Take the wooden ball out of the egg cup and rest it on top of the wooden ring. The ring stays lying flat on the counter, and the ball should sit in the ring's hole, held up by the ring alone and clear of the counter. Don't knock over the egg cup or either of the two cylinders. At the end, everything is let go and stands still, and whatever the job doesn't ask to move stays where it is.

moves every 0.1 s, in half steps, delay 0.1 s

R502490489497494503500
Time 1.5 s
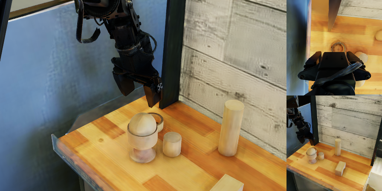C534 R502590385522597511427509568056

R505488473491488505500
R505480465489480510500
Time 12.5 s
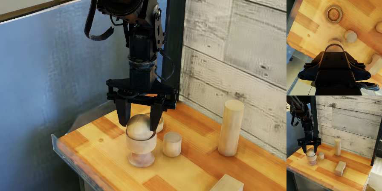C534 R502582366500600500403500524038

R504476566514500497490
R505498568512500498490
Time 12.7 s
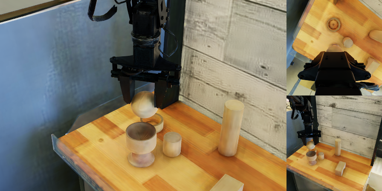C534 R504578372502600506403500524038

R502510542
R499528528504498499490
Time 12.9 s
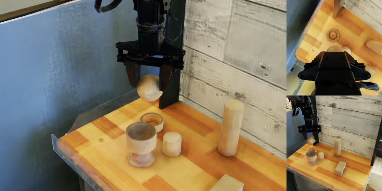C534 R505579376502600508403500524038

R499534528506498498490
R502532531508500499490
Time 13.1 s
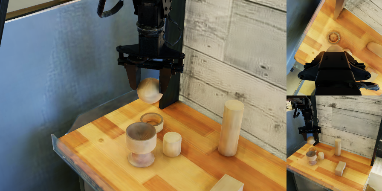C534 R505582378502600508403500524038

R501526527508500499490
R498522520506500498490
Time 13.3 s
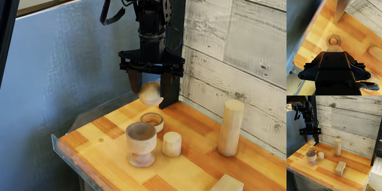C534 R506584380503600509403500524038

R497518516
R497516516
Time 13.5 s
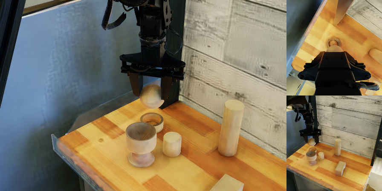C534 R506586381503599510403500524038

R499514515
R498514513
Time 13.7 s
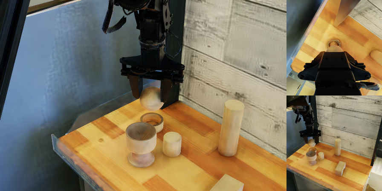C534 R506588382503599510403500524038

R502508506
R507500502
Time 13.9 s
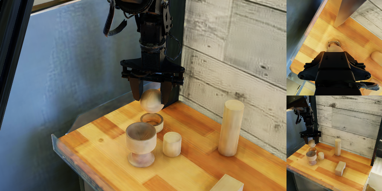C534 R506589382503599510403500524038

R503496503
R503496503
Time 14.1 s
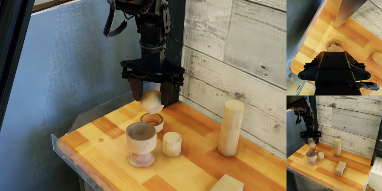C534 R506589382503599510403500524038

R502498506
R502498506
R502498506
R502498506
R500498506
R500498506
R501498504
hold
R501500504
R500498506
R500498506
R502498506
R502498506
R502498506
R499498504
R499498504
R502498506
R502498506
R501500504
R499498504
R500498506
R502498506
R502498506
R501512502502500499490
R499524503
R499524503
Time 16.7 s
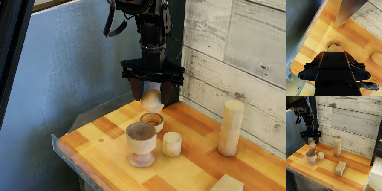C534 R506589383503599512403500524038

R498522501
R500520500
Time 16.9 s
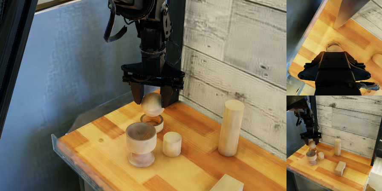C534 R506592382503599511403500524038

R501516502
R501516502
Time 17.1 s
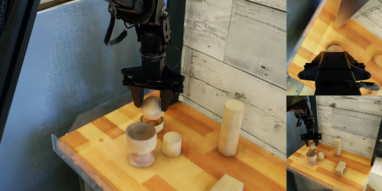C534 R506593382503599511403500524038

R501518502
R501510502
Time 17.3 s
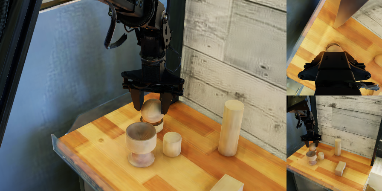C534 R506595382503599511403500524038

R500500500
R501496502
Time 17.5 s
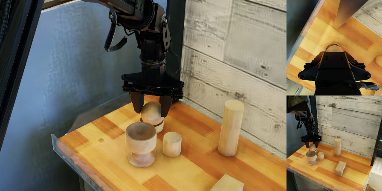C534 R506595382503599511403500524038

hold
hold
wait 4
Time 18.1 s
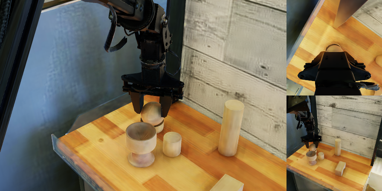C534 R506595382503599511403500524038

hold
hold
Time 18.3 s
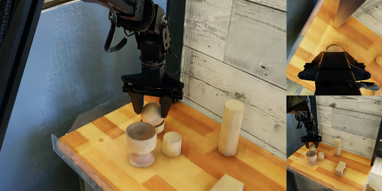C534 R506595382503599511403500524038

hold
R500500500500500500519
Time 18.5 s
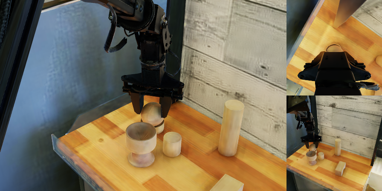C534 R506595382503599511403500524038

R501498502500502500519
R500500500500500500514
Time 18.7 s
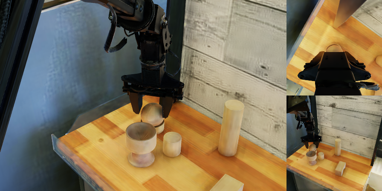C534 R506595382503599511403500524054

hold
hold
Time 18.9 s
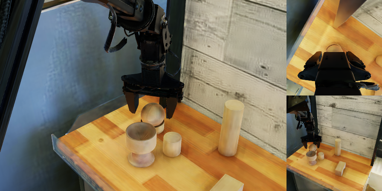C534 R506595382503599511403500524055

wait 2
R501474496
R499448490
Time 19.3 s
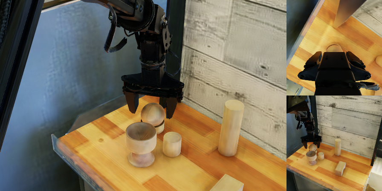C534 R506596382503599511403500524055

R498432488
R499416492500502500500
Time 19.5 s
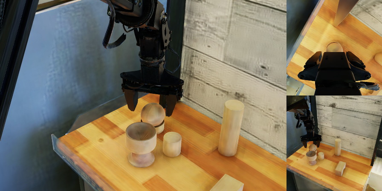C534 R506590381503599511403500524055

R500434494
R501454496
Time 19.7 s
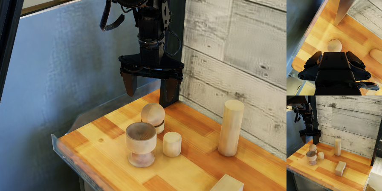C534 R505583380503599511403500524055

R498478501
R498494501
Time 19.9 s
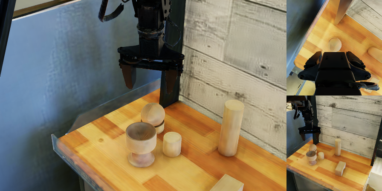C534 R505581380503599511403500524055

hold
hold
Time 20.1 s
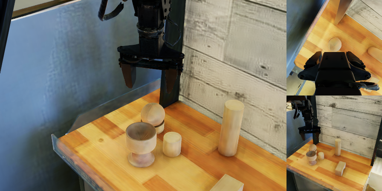C534 R505581380503599510403500524055

hold
hold
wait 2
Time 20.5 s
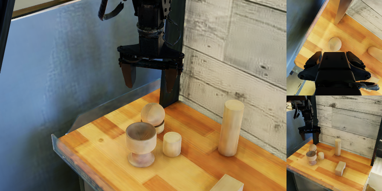C534 R505581380503599510403500524055

hold
hold
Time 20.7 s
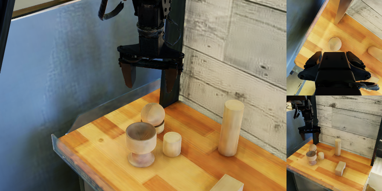C534 R505581380503599510403500524055

hold
hold
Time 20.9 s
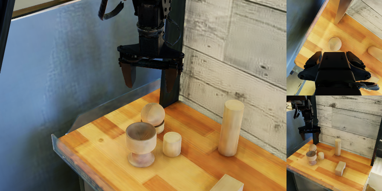C534 R505581380503599510403500524055

hold
hold
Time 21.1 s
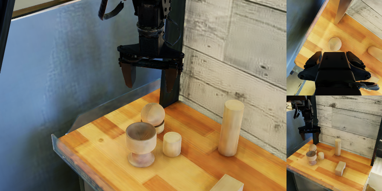C534 R505581380503599510403500524055

hold
hold
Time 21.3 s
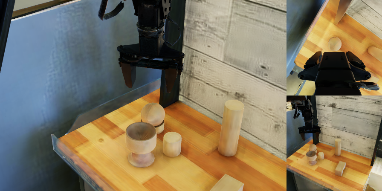C534 R505581380503599510403500524055

hold
hold
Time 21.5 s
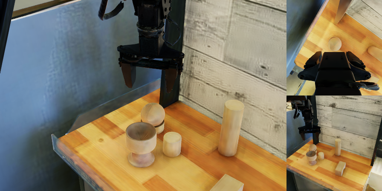C534 R505581380503599510403500524055

hold
hold
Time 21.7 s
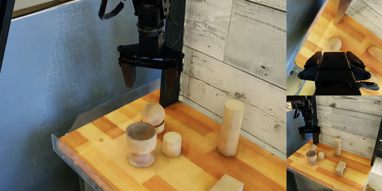C534 R505581380503599510403500524055

done
